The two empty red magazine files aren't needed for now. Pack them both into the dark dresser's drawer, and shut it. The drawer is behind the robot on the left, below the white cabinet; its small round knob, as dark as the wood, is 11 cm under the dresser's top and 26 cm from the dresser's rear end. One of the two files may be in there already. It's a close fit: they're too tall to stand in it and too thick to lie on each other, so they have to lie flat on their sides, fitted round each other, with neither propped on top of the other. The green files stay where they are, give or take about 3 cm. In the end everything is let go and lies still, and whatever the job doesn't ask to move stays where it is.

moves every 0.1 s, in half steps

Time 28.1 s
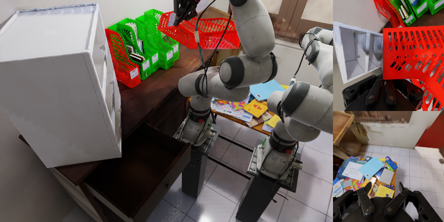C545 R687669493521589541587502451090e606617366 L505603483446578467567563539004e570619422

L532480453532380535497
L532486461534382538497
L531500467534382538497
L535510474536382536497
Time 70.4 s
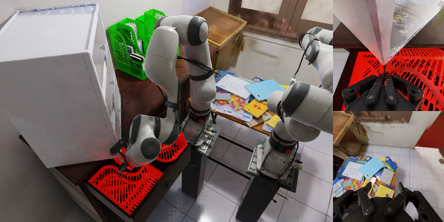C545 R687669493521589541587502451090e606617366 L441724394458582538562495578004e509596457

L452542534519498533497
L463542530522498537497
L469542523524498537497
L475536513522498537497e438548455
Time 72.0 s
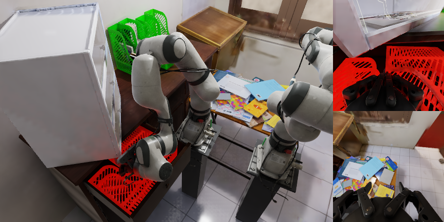C545 R687669493521589541587502451090e606617366 L431743405434558548561503579004e489611448

L495500488502496510497
L496502490502496508497
L498502492502496506497
L498502496
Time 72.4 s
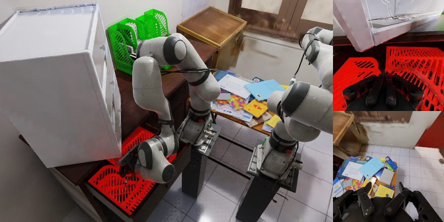C545 R687669493521589541587502451090e606617366 L431743404431555547559504581004e489612446

hold
hold
hold
hold
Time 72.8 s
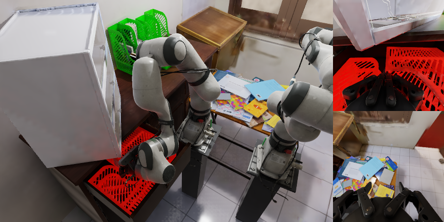C545 R687669493521589541587502451090e606617366 L430743404431554547559505581004e489612445

hold
hold
L500502500498500498514
L500502500498500498513
L502502500498500498512
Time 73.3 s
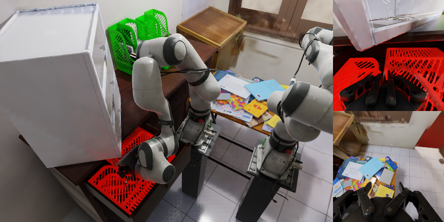C545 R687669493521589541587502451090e606617366 L430743404431554547559505581016e489612445

hold
hold
hold
hold
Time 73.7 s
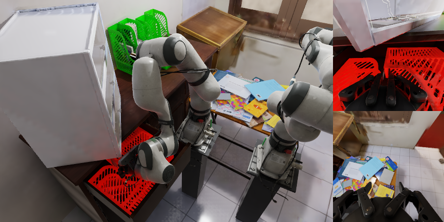C545 R687669493521589541587502451090e606617366 L430743404431554547559505580017e488612446

hold
hold
hold
hold
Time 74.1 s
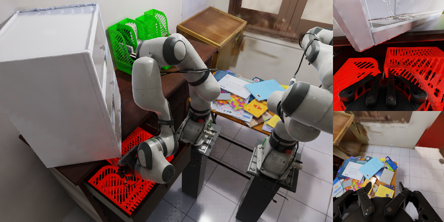C545 R687669493521589541587502451090e606617366 L430743404431555547559506580017e488612446

L516488491
L531478483
L543466476
L549456474
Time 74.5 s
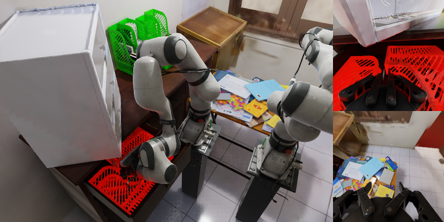C545 R687669493521589541587502451090e606617366 L434742401431557546559506581017e489611446

L551446470
L551438470
L562420463506502502495
L572404461508502502495
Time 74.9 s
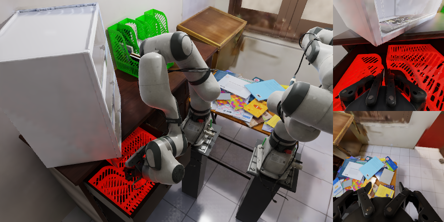C545 R687669493521589541587502451090e606617366 L441736395432558544559508581014e495607446

L588384462506498490492
L598372462505494478500e639420534
L601372470502490466493
L601378478498486460500
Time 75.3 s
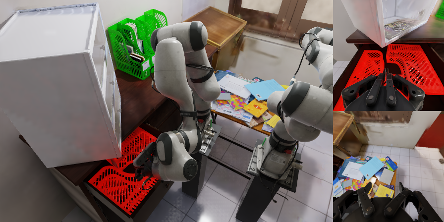C545 R687669493521589541587502451090e606617366 L457722386439567542557501582005e509599449

L613402483498486464494
L627424486497488472500
L637450486499490480500
L639468482501492484500
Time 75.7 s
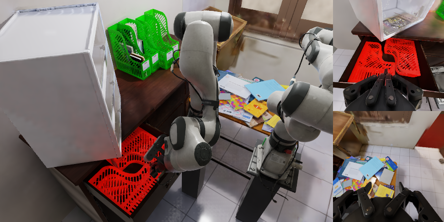C545 R687669493521589541587502451090e606617366 L476712381448577537553495585000e530592454

L619478485501492486500
L601484486501494486500e561496513
L562488495502496490500
L534490500502498492500
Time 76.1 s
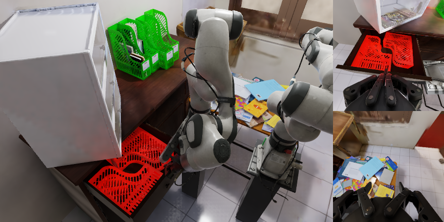C545 R687669493521589541587502451090e606617366 L489710378450579534550494587000e539591456

L518494505504500494500
L514496507504500494500
L512496507504500494500
L512496507504500494500
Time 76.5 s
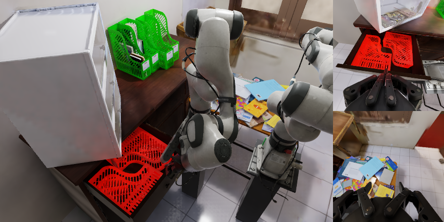C545 R687669493521589541587502451090e606617366 L490710378451580534549493587000e539591456

L510494506
L506492504
L504492504
L502492504
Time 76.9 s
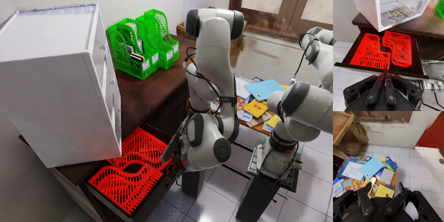C545 R687669493521589541587502451090e606617366 L491710379452580535549491587000e540591456

L500494502
L500496500
hold
hold
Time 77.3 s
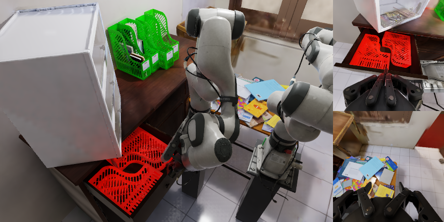C545 R687669493521589541587502451090e606617366 L491709379452580536549491587000e540591456

hold
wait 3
L520518497508490500500
L540536496516480501500
L564562493528464501500
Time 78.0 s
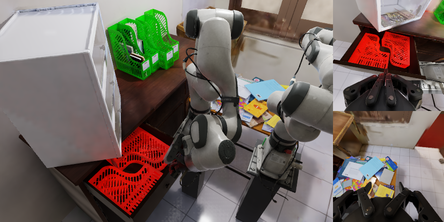C545 R687669493521589541587502451090e606617366 L494710380449578537544486589000e537592455

L579584487534454502500
L574620495534452500500
L566650505534454496500
L531652519526466495500e343592389
